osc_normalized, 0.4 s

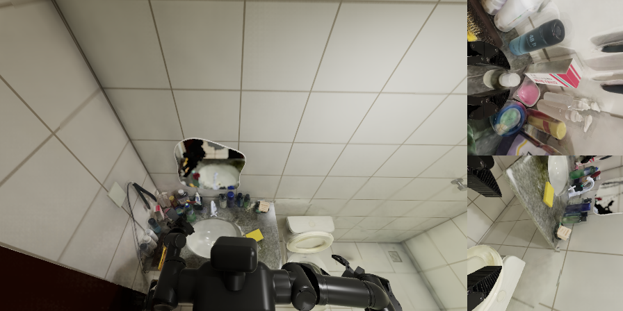R 173 -529 123, 70 56 -44, 62 -78 0, 105. L 412 422 93, 43 60 -67, 82 -57 0, 33. Camera -99 9 1309, 68 0 -73, 1 -100 1

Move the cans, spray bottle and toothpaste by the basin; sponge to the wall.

[0.000, 0.000, 0.000, 0.000, 0.000, 0.000, -1.00, -0.048, -0.178, 0.026, -0.003, 0.001, -0.151, 1.00]
